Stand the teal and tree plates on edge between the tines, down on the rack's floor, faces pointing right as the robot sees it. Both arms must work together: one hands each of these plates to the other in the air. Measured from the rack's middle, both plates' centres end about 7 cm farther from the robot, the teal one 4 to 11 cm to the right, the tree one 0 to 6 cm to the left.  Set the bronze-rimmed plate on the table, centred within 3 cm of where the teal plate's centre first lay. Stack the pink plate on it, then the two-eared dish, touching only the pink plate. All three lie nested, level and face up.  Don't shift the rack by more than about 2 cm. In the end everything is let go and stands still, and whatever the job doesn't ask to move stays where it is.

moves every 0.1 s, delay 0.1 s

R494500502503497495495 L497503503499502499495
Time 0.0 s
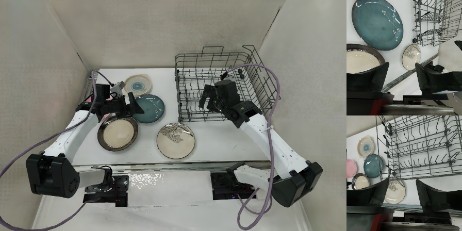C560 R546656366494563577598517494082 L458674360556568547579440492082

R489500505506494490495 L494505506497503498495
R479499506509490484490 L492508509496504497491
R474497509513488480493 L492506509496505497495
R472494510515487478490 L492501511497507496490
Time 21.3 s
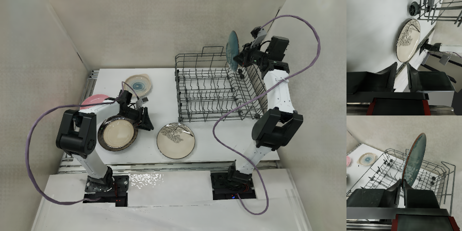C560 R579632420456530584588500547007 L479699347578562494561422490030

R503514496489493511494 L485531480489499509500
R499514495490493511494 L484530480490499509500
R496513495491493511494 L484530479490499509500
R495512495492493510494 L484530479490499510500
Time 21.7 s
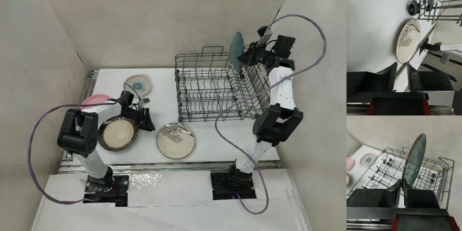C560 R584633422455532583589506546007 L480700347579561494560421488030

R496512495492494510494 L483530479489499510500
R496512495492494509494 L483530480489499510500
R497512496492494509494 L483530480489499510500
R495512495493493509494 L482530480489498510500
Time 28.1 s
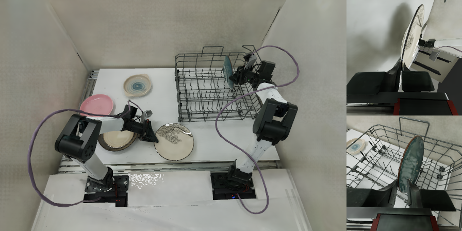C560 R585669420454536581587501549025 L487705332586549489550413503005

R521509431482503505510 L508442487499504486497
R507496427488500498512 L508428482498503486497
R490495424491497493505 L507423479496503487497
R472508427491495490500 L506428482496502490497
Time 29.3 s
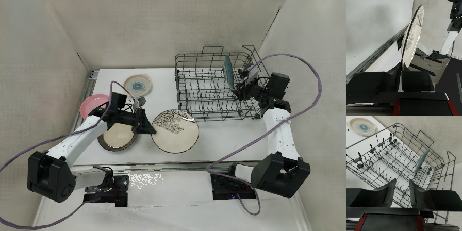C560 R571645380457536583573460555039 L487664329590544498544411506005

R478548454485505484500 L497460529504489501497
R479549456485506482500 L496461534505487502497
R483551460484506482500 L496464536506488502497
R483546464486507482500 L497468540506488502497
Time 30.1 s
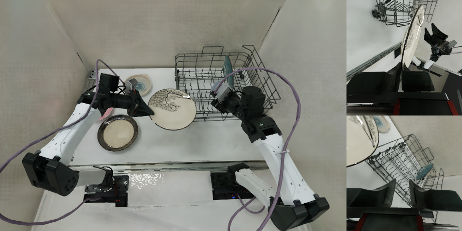C560 R543640361455535582553436556039 L483650346584552519550414514005

R494541487491509482500 L499482538506490502497
R483538485493507481500 L500480544506489503497
R487537488493506482500 L500480541507490502497
R490534493496508482500 L500483542507490503497
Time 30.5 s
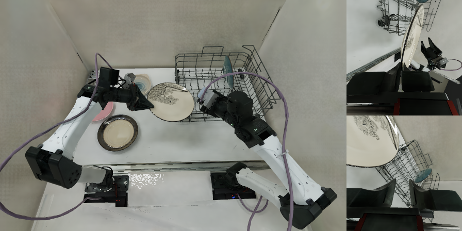C560 R533641356455536581544430556039 L482649354579556525552417519005

R489529496499508481500 L500485542506489503497
R480523496502505481500 L500485546506488504497
R484521497502505483500 L501485542506490503497
R486517503504506483500 L502486541506490504497
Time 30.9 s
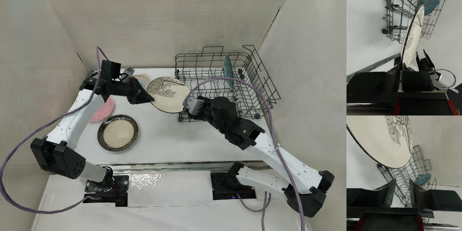C560 R522643353454537581534423555039 L480649362574561530555420525005

R484515506506506483500 L503486541506490504497
R478514507507504482500 L503487542506490504497
R481517506506504483500 L504487539506491504497
R488516508505506485500 L505488532506493503497
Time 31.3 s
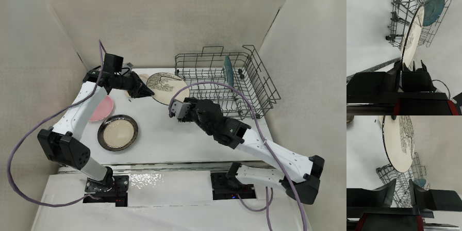C560 R511642353453534582524416549039 L479650371567566534557425532005

R494514509505507487500 L506487526507495502497
R496514509504508488500 L506486522508496501497
R498517508502507488500 L507484521508497500497
R501519506501507488500 L507483521509497500497
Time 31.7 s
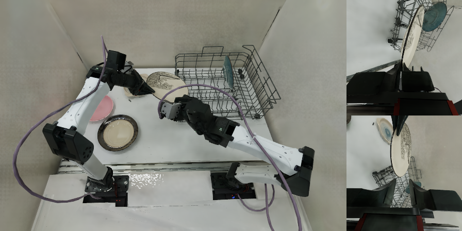C560 R505640355454530583521412543039 L479652373563569535559428537005

R503521505500507489500 L507483521509498499497
R504522504500507489500 L507483520509498499497
R503522504499507489500 L507484520509498499497
R503523504499507489500 L507483521509498499497
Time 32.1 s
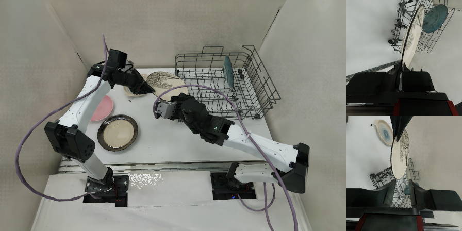C560 R502639356454528584519411540039 L479652374562571535559429538005

R504523503499507490500 L507483520510498499497
R508524502498507490500 L507483519510498499497
R510525501497507490500 L506483518510499498497
R512526501497508490500 L506482517510499498497
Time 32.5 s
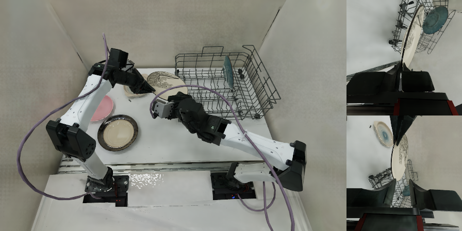C560 R500638357453527584518410539039 L479652375561571535560430539005

R512526501497508490500 L507482517510499498497
R512527501496508490500 L507481517511499498497
R511527501496508490500 L506483516510499498497
R511526500496507491500 L505486514509500498497
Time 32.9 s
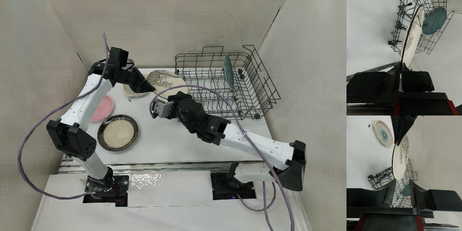C560 R500639357455527585517409538039 L480650376561570537560429537005

R511522499497506492500 L503491511507500498497
R510516499497504495500 L502495509505500499497
R508513499498503497500 L501498505
R505511499498501498500 L500500502
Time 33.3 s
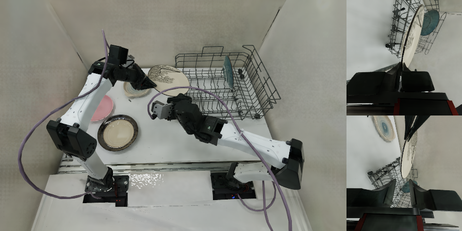C560 R502643358461531587514409539039 L480647380562567541558426533005

R503506499
hold
R500498500
R499497500
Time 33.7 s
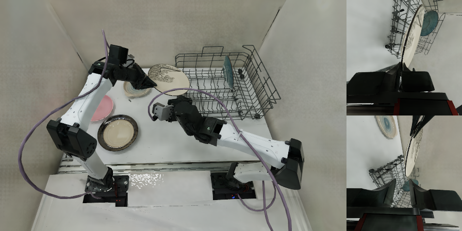C560 R503646357462533586512409540039 L480647380562567541558426533005

R499497500
R499497500
R499497500
R499497500
R499497500
R499497500
R499497500
R499497500
R499497500
R500498500
R500498501
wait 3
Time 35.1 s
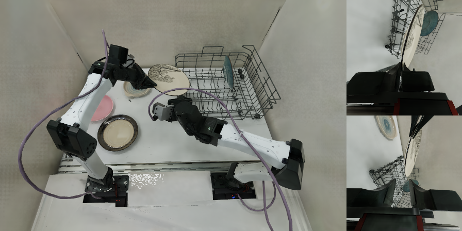C560 R503645357461533586513409540039 L480647380562567541558426533005

hold
R495502511502501500500
R490504520503501501500
R490504520503501500500
R488509523
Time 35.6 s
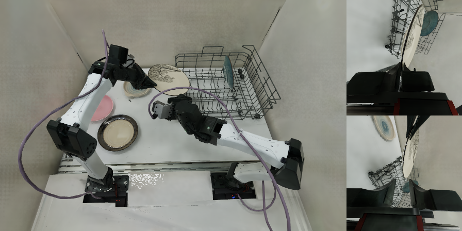C560 R502645361461530587516409538039 L480647380562567541558426533005

R488508521502500498500
R488505521
R490502517
R490499515
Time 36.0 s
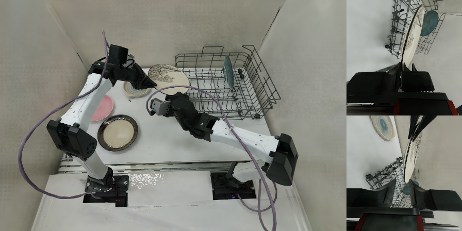C560 R500649365463531587515409538039 L480647380562567541558426533005

R491497513
R491496514
R491497514
R491496514
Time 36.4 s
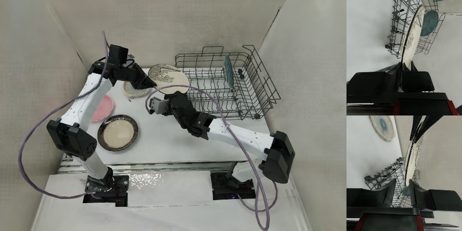C560 R499650368462530587515409538039 L480647380562567541558426533005

R492496512
R494495509
R495494505
R495494504502500499460
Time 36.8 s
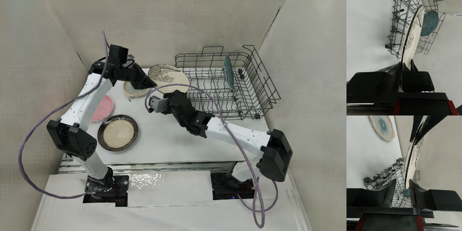C560 R498650369462530587515409538039 L480647380562567541558426533005

R496494504501500499460
R496494504501500499475
R497496505 L500498501
R497496504501500500495 L500498501
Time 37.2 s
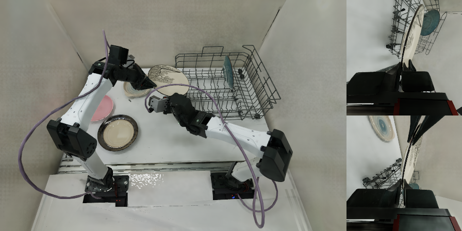C560 R498650370462530587514408538005 L480648380562567541560426532005

R496496504501500500495 L501498501
R496496504 L501498501
R496496503 L501498501
R497496502 L501498500
R498496501 L502498499
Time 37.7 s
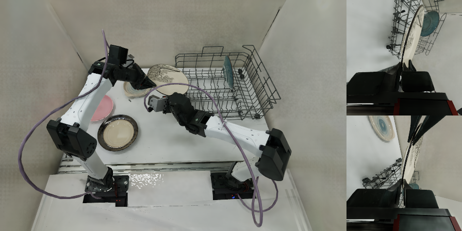C560 R497650370462530587514408538005 L480648380561567542560426532005

R499496501 L502498498
R500496501 L502499498
R500497501 L502499498
R500497501 L502499498
R499497501 L502499498
R499497500 L502499498
R499497500 L502499498
R499497501 L502499498
R500497501 L502499498
R500497501 L502499498
R499497500 L502499498
R499498500 L502499498
R499497500 L501499498
R500498501 L501499498
R500498501 L501499498
R499498500 L501499498
R499498500 L501499498
R499498500 L501500498
R500498501 L501500498
R499485502504501504496 L499507496496499501497
R499473503507502508496 L497515495493499503497
R499466504509502510496 L493520491491498505527
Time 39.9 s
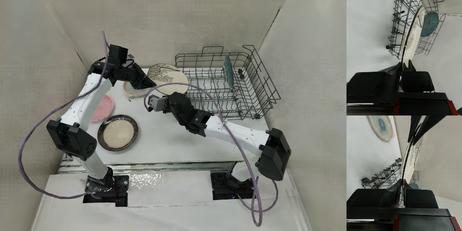C560 R497650371462530588513408537005 L480647380561567542559426532005

R498460505510502512496 L489524487488498507526
R498464504509502511496 L480517480489500508522
R500472503507502508496 L466511479493500512500
R502476502505502506496 L456507477497500512500
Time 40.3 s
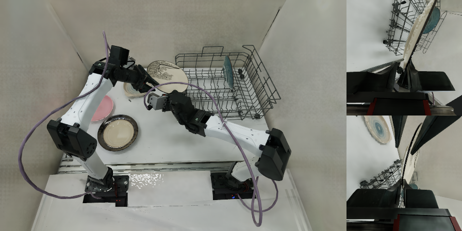C560 R496646372461525589518408534005 L482647375565568535555427540030

R502479501505502505496 L448506475500499512500
R503479501505502505496 L443516473502498512500
R503479501505502505496 L443531471502498512500
R503479501505502505496 L455541478500499513500
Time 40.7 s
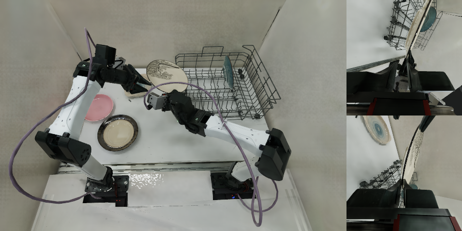C560 R496646372461525589518408534005 L471641367565565538551425541030

R503479501505502505496 L458546482500499513500
R503480501504502504496 L459546483501499513500
R503482501504502504496 L459547483501499513500
R511478506501501508496 L455545480502498512500
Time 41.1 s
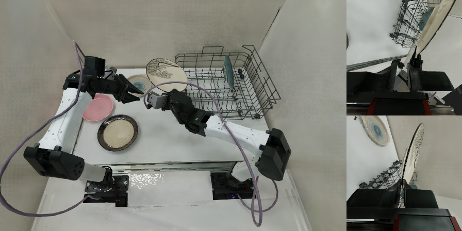C560 R496644372461523589520408532005 L464647359564566539549426545030

R518477512498501513496 L456544478502498511500
R519479512495499515496 L459546479501499511500
R526477517494499517496 L461547479500499511500
R527480517492497518496 L464546479500499511500
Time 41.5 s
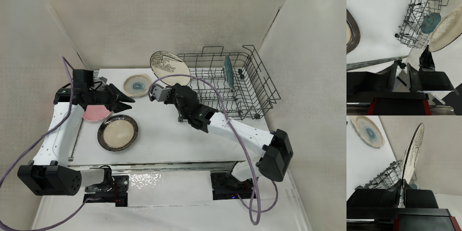C560 R502636378462518591533411531005 L455651353563564543546424546030

R526483517491495518496 L463549477500499511500
R516492510491494513496 L469543482499500511500
R516497510490495513496 L470543482499500511505
R517500512489495514496 L470545480499500510505
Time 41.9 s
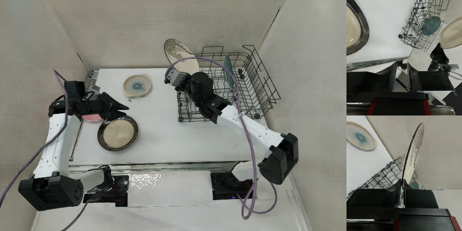C560 R513630386464516592547418532005 L449656348562562547543422546031

R521501516488494516496 L467552474497498509500
R515501511490495512496 L471545479497499510500
R517500513490496512496 L474543478498500510500
R516501514490496513496 L475546476497500509500
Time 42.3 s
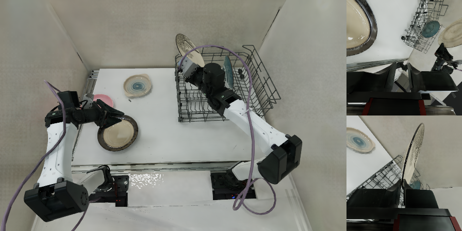C560 R523627393465517592558426535005 L443661344560561551540421547034

R518501517489495515496 L472553471496498508500
R512506514490495511496 L476547476495499508500
R515511516488496511496 L479546474495500508500
R515514517487496513496 L479548471495500507500
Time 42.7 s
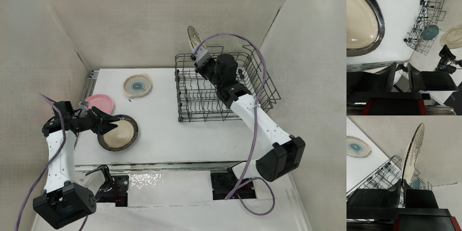C560 R533623399467515593568435535005 L438667340558560556536420548034

R515514519486495514496 L478552467494499506500
R520515521485496516496 L475554466494497505500
R524516522483498518496 L478554466495498504500
R519517517484497517496 L482551467495499504500
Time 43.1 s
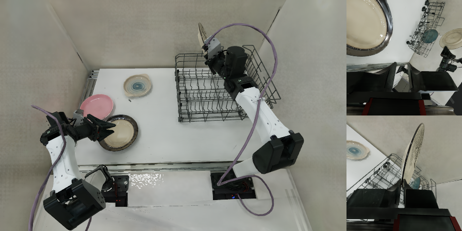C560 R543623407467519593577448538005 L430675335553558562531419550034

R517520517483497519496 L482552465496499504500
R517523516482496520496 L482552464497499503500
R510521512484495518496 L487547467496501503500
R510523511483496519496 L489548466496501502500
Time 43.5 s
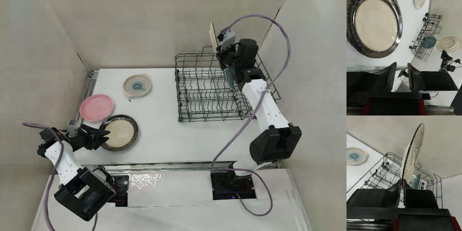C560 R553624415469523592586465538005 L420684329544557569525418552034

R510524509482497520496 L492547466496502502500
R505521506484496519496 L494543468497501502500
R502522505484496519496 L496541468496502501500
R500523502485497518496 L501537471497504502500
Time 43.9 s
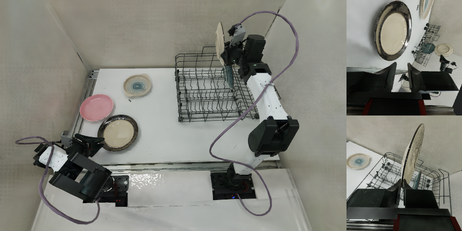C560 R560627419469527591591481537005 L413692325539556573522418552034

R498522501485496517496 L502536471496504501500
R496521500487496516496 L505533473496504500500
R494518498488495513496 L509527476496506501500
R493517496490495511496 L512525478496507500500
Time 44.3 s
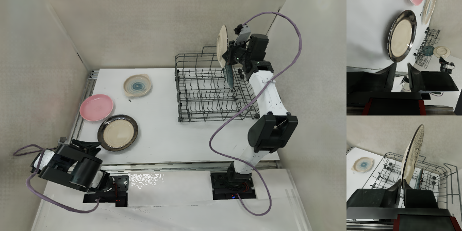C560 R563630421469531590594494534005 L408697322535555576520417552034

R492516496491495510496 L513523479495507500500
R492516495491495509496 L514523479495506499500
R493517496491495508496 L514523479495505498500
R494518497491495508496 L515523479494505498500
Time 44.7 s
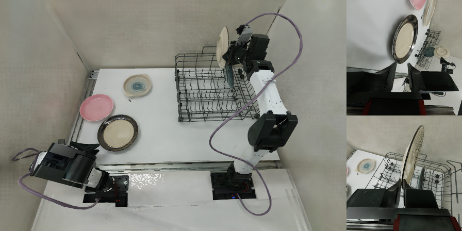C560 R564631422468532589594499533005 L405699321532555577521417551034

R494518497491495508496 L516522479494506497500
R493517496491495508496 L518520480494507497500
R492515495492495507496 L520518481494507497500
R491514494493494506496 L522516482494507497500
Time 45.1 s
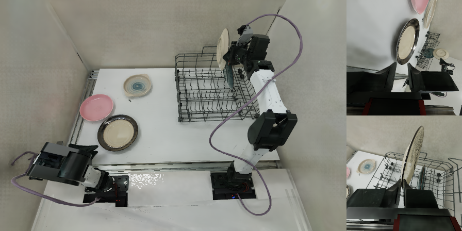C560 R565632422469533589595503532005 L403701320531555578520416551034

R491513494494494505496 L523515483494508497500
R491513494494494505496 L524515483493508497500
R491512495494494504496 L524515483493508496500
R493511496495495504496 L522513484493507497500
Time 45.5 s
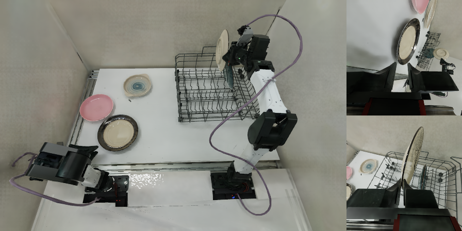C560 R564633422466534588594506534005 L404703319532555577520416551034

R494509497496496502496 L517510486494507498500
R497503498 L512506490496506500500
R499499498 L507504493498505502500
R500496500 L504502496499503502500
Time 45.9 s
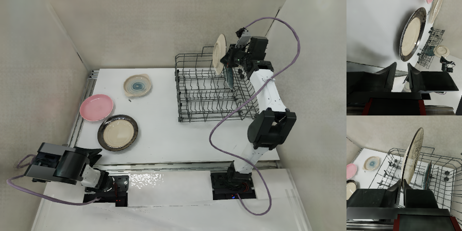C560 R562637421462537585592510537005 L408705316537558573520418554034

R501496500 L501501498
R501496500
R501497500
R501497500 L499499501
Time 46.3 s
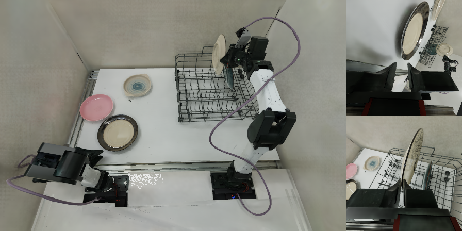C560 R562636421462537585592510537005 L409706315537558572522419554034

R501497500 L499499501
R501497500 L499499501
R501497500 L499499501
R501497500 L499499501
R501498500
R501498500
R501498500
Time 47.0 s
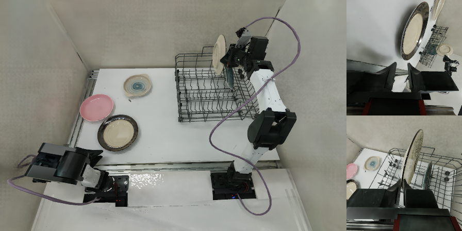C560 R562636421462537585592510537005 L409706315537559572522419554034

R500498500
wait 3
R502498503509498500496 L497509512501498501500
R503498505517496501496 L495519522502495502500
R503514504516495501496 L498522530502495502500
R503527500513495501496 L498519534502495502500
R499519498509495501496 L491511527503495503500
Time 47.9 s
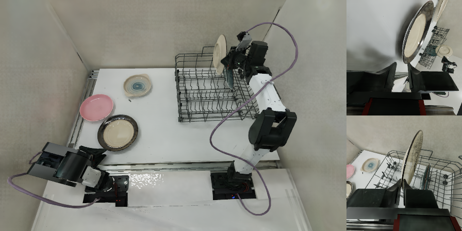C560 R565641422461529587592507539005 L413712320537559572520420556034

R497521497504496500496 L490505527504495503500
R497523496501497500496 L492503526504495502500
R498526496499497500496 L498502525503498502500
R502537495494498499496 L503502526503499502500
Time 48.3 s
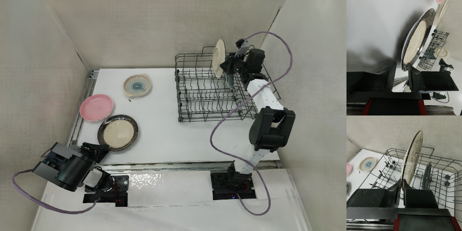C560 R565647423460527588591506540005 L414714326536559572518419556034

R505543495491498499496 L504503527503500503500
R504544497491498497496 L504503519502501503500
R501550497490498495496 L500502510501502503500
R497554497489499494496 L493501506501500504500
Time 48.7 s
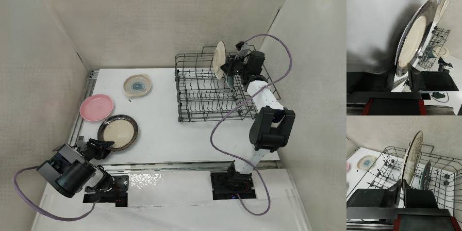C560 R566649423460528587591504541005 L418715330539557572518418555034

R497556497489500493496 L493502504501500504500
R498554496489501492496 L493502504501500504466
R497552497489501492496 L493502505501500504466
R498548496489502492496 L494498505502501504478
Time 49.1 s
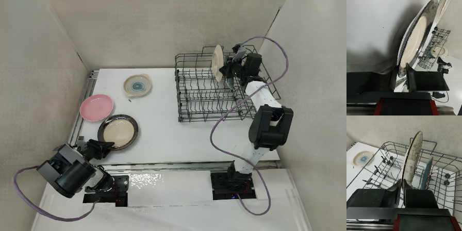C560 R565655423460532586591500542005 L418715330538559571519419556009

R498546496490502492496 L495494504503502503493
R499544495490503492496 L494482504510502500492
R500544496490503492496 L495471505517502496492
R501544495490503492496 L500460515519505495492
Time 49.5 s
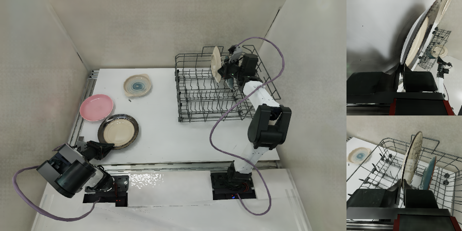C560 R563657423461534586590496542005 L417715329538559572517420557009

R501544495490503493496 L507449528521510494492
R502544495490503493496 L512440537523513493492
R504542495490503495496 L518441546523513494492
R505541495490503496496 L519445550521512495492
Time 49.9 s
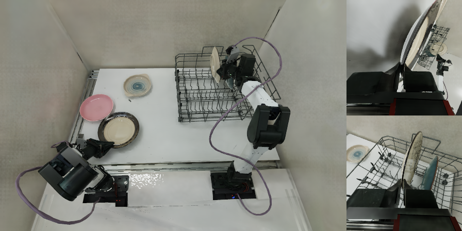C560 R562658423463535586590493542005 L420709333543555572520417552009

R505540494490503497496 L520451553519511497492
R506553488485503497496 L521455553518510498492
R506567482479504498496 L518458556519508501492
R506578477475504498496 L516460559520506503492
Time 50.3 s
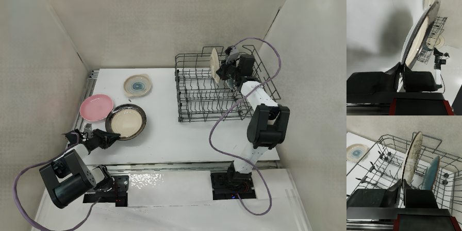C560 R562662422463538584590494543005 L431704343553550568522414546009

R505569478477504498496 L509462552519504504492
R504551480482502499522 L511463554521503504492
R503546480483502500522 L514463557522503503492
R504546479482502500519 L522464561523504503492
